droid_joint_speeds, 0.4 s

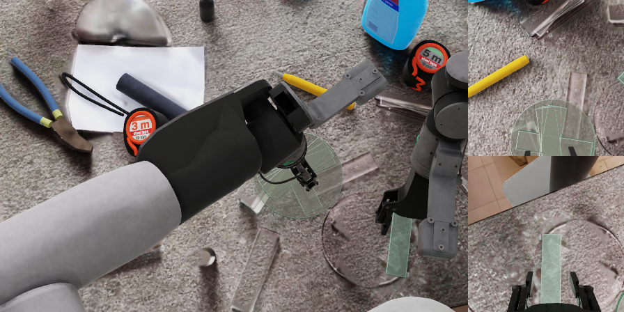R joints 30 78 -57 -117 -1 -19 78, 193 -242 32, -32 25 -91, 62 78 0, 50. L joints -90 -2 112 -81 -94 56 0, 353 -144 48, 3 -20 -98, -99 -14 0, 52. Camera 126 80 1050, 27 -14 -95, -47 -88 0

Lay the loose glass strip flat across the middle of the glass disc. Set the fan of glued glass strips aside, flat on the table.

[0.08, -0.01, -0.18, 0.04, -0.04, -0.01, -0.11, 0.31, 0.01, -0.06, 0.10, 0.05, -0.04, -0.10, 0.01, 0.26]
